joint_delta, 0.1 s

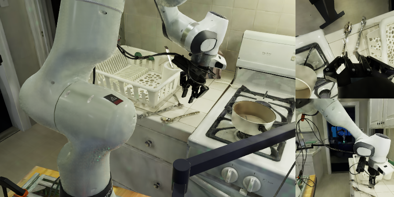R joints -12 23 -6 -118 21 135 1, 551 -141 76, -1 23 -97, 56 81 19, 33. Camera -368 -266 628, 81 26 -52, 30 -95 0

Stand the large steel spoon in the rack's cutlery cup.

R515543474557462414596499
